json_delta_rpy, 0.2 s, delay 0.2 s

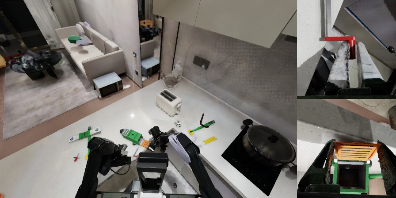R 368 20 19, 19 45 -87, -92 39 1, 53. L 261 120 38, 37 -73 -58, -33 -69 65, 12. Camera -50 2 966, 70 3 -72, 4 -100 0

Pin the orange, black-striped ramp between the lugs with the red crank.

{"right": {"position": {"x": -0.4, "y": 0.8, "z": 1.1}, "rotation": {"roll": -0.5, "pitch": 0.1, "yaw": -0.5}, "grip": 0.40}, "left": {"grip": 0.00}}
